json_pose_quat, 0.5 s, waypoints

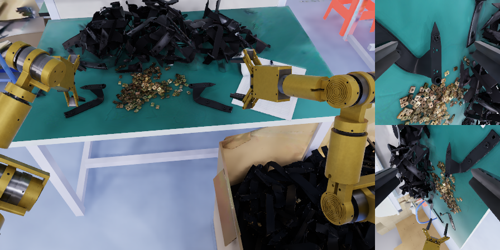R 683 -107 162, 75 39 -53, -57 0 -82, 90. L 786 385 65, 62 -3 -78, 78 -6 62, 91. Camera 9 50 739, 65 -2 -76, -4 -100 -1
{"right": {"position": [0.683, -0.107, 0.162], "rotation": [0.443, -0.679, 0.551, -0.196], "gripper": 0.090}, "left": {"position": [0.786, 0.385, 0.065], "rotation": [0.238, 0.690, 0.644, 0.229], "gripper": 0.091}}

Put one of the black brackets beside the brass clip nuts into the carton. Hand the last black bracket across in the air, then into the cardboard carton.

{"right": {"position": [0.758, -0.073, 0.066], "rotation": [0.427, -0.705, 0.545, -0.155]}}
